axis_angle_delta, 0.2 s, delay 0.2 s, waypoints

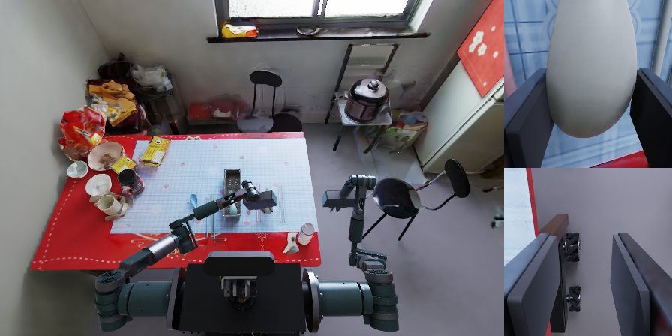R 427 -414 124, 1 2 -100, 0 -100 -2, 23. L 461 -93 44, -3 -35 -94, 1 -94 35, 36. Camera -90 -40 1320, 54 2 -84, 0 -100 -2

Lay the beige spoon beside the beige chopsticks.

right position: 0.0 0.0 0.0; rotation: -0.10 -0.35 -0.93 0.1; gripper: 2.3
left position: 0.1 -1.6 -0.2; rotation: 0.30 -0.95 0.08 0.9; gripper: 3.1
